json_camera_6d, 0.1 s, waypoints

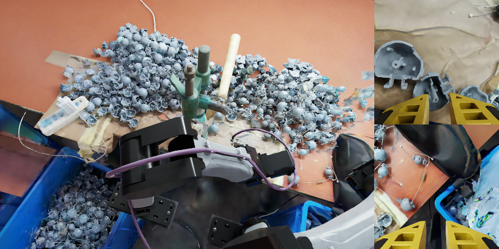R 408 148 481, 36 26 89, 45 79 -42, 13. L 208 134 687, 27 8 96, 91 -33 -23, 14. Camera 702, 0 -47 -88
{"right": {"position": [0.408, 0.148, 0.481], "rotation": [0.814, -0.557, -0.166, 0.455, 0.788, -0.415], "gripper": 0.013}, "left": {"position": [0.208, 0.134, 0.687], "rotation": [-0.300, -0.940, 0.160, 0.914, -0.332, -0.234], "gripper": 0.014}}

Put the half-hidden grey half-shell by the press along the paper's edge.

{"right": {"position": [0.407, 0.148, 0.481], "rotation": [0.816, -0.556, -0.160, 0.456, 0.788, -0.414], "gripper": 0.013}, "left": {"position": [0.203, 0.121, 0.663], "rotation": [-0.326, -0.935, 0.142, 0.901, -0.352, -0.252], "gripper": 0.013}}
